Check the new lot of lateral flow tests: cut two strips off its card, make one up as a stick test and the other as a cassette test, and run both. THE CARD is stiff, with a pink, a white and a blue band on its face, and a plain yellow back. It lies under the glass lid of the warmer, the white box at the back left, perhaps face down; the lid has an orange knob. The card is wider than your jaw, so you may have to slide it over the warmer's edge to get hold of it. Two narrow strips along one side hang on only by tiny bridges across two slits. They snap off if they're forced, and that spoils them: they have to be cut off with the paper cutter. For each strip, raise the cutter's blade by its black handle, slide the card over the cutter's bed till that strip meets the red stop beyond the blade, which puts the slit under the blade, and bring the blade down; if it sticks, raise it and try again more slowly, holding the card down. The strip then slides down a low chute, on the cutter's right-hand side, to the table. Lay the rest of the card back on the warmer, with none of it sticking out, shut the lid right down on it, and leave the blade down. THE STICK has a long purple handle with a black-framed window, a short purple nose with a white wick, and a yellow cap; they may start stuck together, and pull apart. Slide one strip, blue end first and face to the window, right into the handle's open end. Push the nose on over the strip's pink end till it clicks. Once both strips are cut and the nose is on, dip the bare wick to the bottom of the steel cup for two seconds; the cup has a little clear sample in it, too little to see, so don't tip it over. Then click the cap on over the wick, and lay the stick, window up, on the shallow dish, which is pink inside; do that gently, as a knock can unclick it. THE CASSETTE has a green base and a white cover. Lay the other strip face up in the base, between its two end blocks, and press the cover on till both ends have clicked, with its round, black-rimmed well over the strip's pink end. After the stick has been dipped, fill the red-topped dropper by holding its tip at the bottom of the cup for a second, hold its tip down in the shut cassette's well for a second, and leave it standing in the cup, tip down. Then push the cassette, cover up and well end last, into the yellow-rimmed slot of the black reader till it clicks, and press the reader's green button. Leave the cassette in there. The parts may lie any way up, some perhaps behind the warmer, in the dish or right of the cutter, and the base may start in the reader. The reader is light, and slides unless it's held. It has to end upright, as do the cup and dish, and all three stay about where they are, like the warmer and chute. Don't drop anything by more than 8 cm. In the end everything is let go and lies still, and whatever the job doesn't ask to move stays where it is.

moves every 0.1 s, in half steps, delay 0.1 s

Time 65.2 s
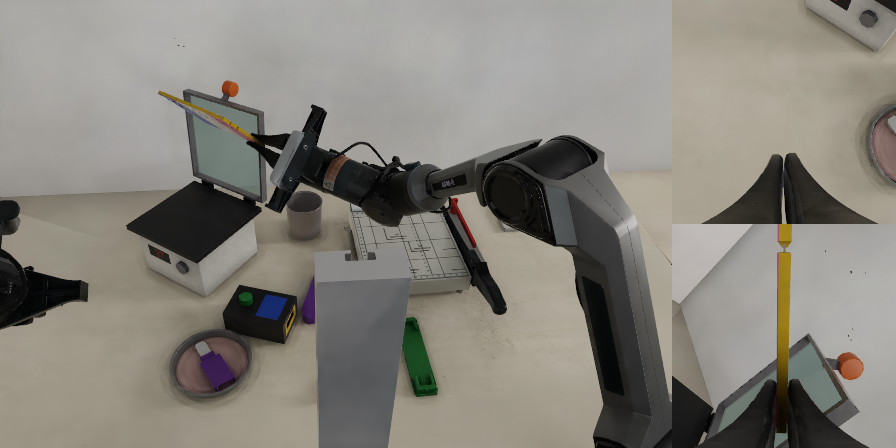C539 R470597423416488553546434559005 L415614353494582557599500511000

R543438516446520567500
R549452518446522565500
R553462519446522565500
R555478519446522563500
R557490519448522562500
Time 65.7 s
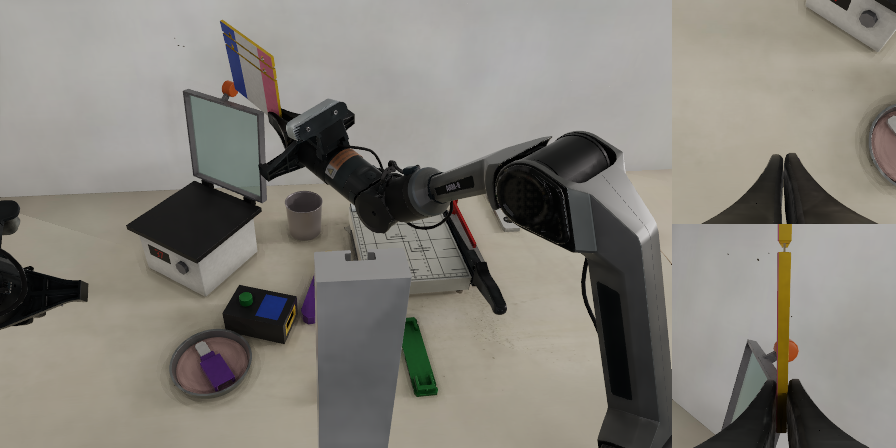C539 R479589426435480573576486564005 L415614353494582557599500511000

R557506519446522561500
R557516519446524559500
R555530517444524559500
R553542515444524559500
R551556509444524559500
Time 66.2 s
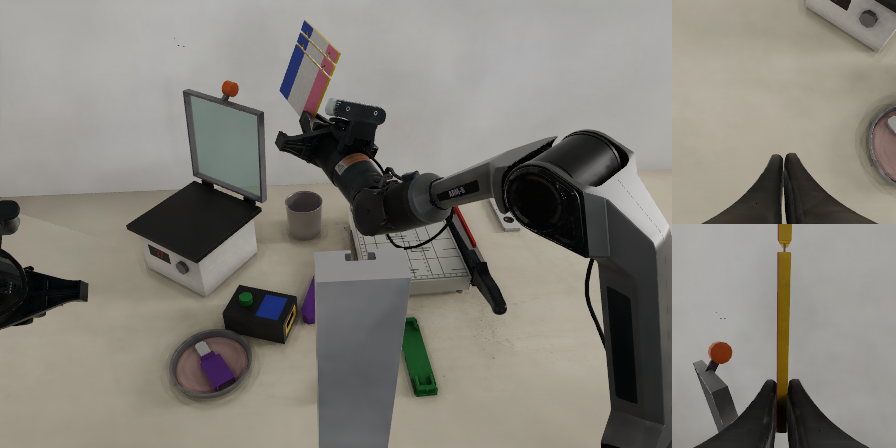C539 R492594431460491591579546539005 L415614353494582557599500511000

R548564506444524559500
R542574500445526557500
R539578495445526557500
R533586491447526557500
R527592486446528559500
